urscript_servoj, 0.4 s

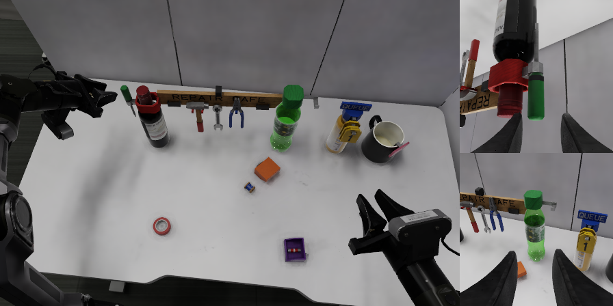R joints 20 37 -35 6 21 -7, 237 -221 348, 89 37 -28, 37 -93 -5, 26. L joints 21 103 -86 -52 59 -99, 463 333 260, 59 -48 -65, 63 78 0, 31. Camera -4 -7 938, 46 5 -89, 12 -99 0
servoj([0.3458, 0.6460, -0.6145, 0.1106, 0.3638, -0.1155]) # right
rq_move(188) # right
servoj([0.3581, 1.8036, -1.5008, -0.9048, 1.0274, -1.7241]) # left
rq_move(176) # left

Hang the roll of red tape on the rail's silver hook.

rq_move(187) # right
servoj([0.3581, 1.7971, -1.5008, -0.8976, 1.0362, -1.7319]) # left
rq_move(174) # left
